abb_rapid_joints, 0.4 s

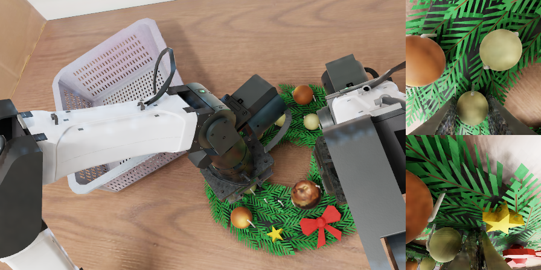R joints 22 104 54 -35 -22 89, 265 -81 31, -5 37 -93, -92 -37 -10, 0. L joints -38 110 67 -49 -5 -82, 261 61 36, 4 10 -99, 67 -74 -4, 28. Camera -2 -201 699, 43 44 -79, 21 -90 -39
T_ROB_R: MoveAbsJ [22.1,103.6,54.4,-35.0,-21.6,89.3], vmax, fine, tool0;
T_ROB_R: g_MoveTo 0.0;
T_ROB_L: MoveAbsJ [-37.9,109.7,67.2,-48.9,-5.2,-81.6], vmax, fine, tool0;
T_ROB_L: g_MoveTo 28.0;

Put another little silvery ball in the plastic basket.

T_ROB_R: MoveAbsJ [22.1,105.0,53.0,-34.3,-20.4,89.2], vmax, fine, tool0;
T_ROB_L: MoveAbsJ [-37.8,109.0,70.1,-52.3,-5.1,-82.0], vmax, fine, tool0;
T_ROB_L: g_MoveTo 21.7;
